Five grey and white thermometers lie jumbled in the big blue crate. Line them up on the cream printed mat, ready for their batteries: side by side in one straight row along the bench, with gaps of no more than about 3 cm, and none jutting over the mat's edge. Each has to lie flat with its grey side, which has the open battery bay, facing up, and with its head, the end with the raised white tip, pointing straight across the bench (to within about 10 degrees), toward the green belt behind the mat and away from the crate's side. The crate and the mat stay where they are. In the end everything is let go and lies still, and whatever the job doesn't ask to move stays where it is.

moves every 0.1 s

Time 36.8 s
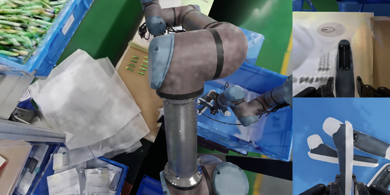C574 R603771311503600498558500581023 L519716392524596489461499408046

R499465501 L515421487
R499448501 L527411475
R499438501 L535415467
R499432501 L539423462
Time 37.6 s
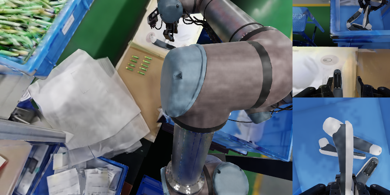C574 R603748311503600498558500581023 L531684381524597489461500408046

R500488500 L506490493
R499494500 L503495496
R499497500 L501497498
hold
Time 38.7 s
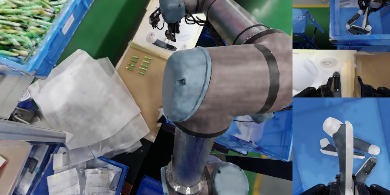C574 R603746311503600498558500581023 L533682380524597490461500408046

hold
hold
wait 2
R499493502498501503490 L505498494503501499510
R497486503496501505490 L510496487505502499510
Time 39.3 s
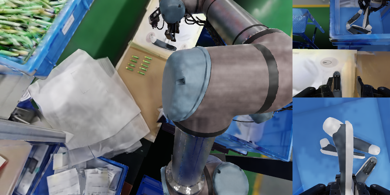C574 R603746311502600498558500581023 L533683380524597490461500408046

R493469508492503511490 L523493470512506497510
R489454511488504517490 L535489456517509495510
R484435517483506524490 L547486438524513493505
R481420520479508529490 L557483425529515492500
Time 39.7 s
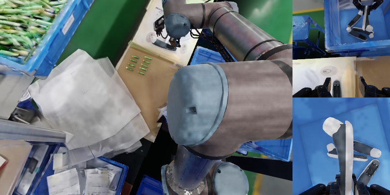C574 R600737313490599488560515579023 L540680371527596501455514412056

R478408523476509533490 L563481416533517493500
R477401525474509535490 L567480411535518493500
R477399525473509535490 L568480409536518495500
R477399526473509534490 L568480408537517495500
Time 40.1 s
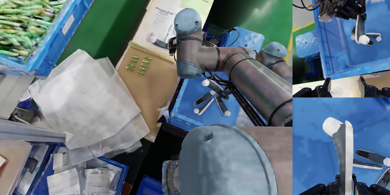C574 R595715318462587469556548567023 L556676351534591524444540427056

R480408524475508530490 L562482416534515497500
R482417522477507527490 L555483423531513497500
R486434517482505521490 L543486439524510498500
R490449514486504516490 L532489453519508499500
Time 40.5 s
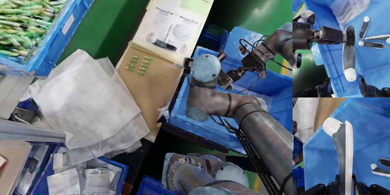C574 R590695323442569456546572553023 L570672333539582542438558447056

R493466509491503510490 L521493469512505499500
R496479506495502506490 L512496481507503500500
R498489503497501503490 L506498489504502500500
R499494502 L503499494
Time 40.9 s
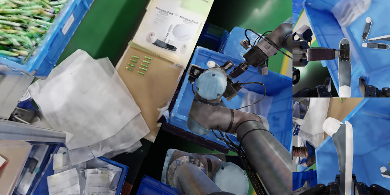C574 R589689325437562453542577547023 L574670327541578547437562453056

R500496501 L501500497
R500498501 L501500498
hold
hold
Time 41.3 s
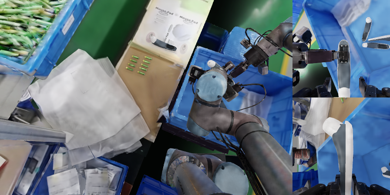C574 R589688325437562453542578547023 L574670327541578548436562454056

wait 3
L502505503
L505511506
L512523513499499501500
L518534519
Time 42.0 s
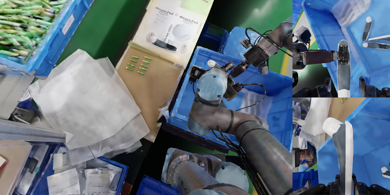C574 R589688325437562453542578547023 L576673328541578548436562454056

L521541523
L523544525
L520538523
L516532519
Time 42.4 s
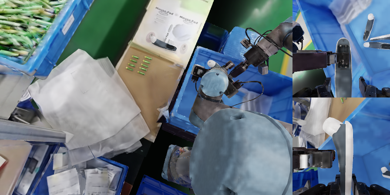C574 R589688325437562453542578547023 L581682334540578547436561453056

L511521513
L507513508
L504507505
L502503503
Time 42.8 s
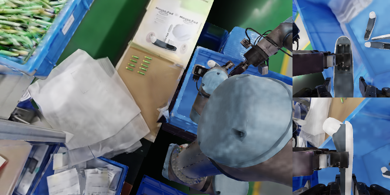C574 R589688325437562453542578547023 L583686336540578547436561453056

L501502502
hold
hold
L501501501500499500460
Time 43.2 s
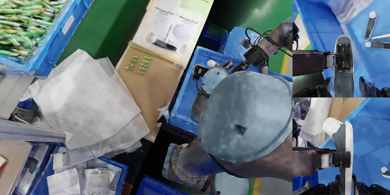C574 R589688325437562453542578547023 L583687336540578547436561453056

L501501501500499500460
L501500501500499500460
hold
L500500500500500500460
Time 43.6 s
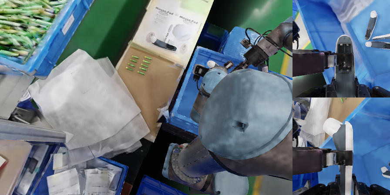C574 R589688325437562453542578547023 L583687337540578548437561453033

L499500499500500500467
L499500499500500500467
R500500500501500500520 L499500499500500500467
R500499500501500500520
